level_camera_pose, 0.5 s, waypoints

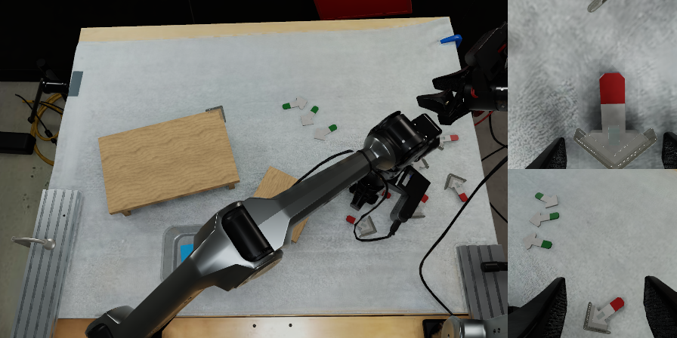R 313 693 413, -60 68 43, 67 13 73, 50. L 214 822 284, 4 100 5, -56 7 -83, 59. Camera 837, -2 93 36, 100 2 0
R578673353440568543567513573050 L554706321504600505444507417059

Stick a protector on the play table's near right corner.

L554705321504600505445507417060
